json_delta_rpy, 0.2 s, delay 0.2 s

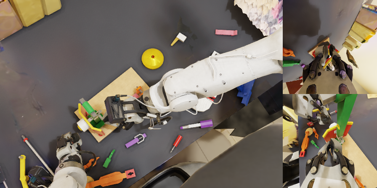R 400 39 93, 25 86 -46, 94 -33 -10, 0. L 431 156 85, 70 -20 -68, 70 6 71, 0. Camera 208 46 1001, 22 -15 -96, -56 -83 0

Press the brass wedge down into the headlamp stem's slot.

{"right": {"position": {"x": -1.1, "y": -4.5, "z": 3.1}}, "left": {"position": {"x": -3.6, "y": 1.2, "z": 3.3}}}
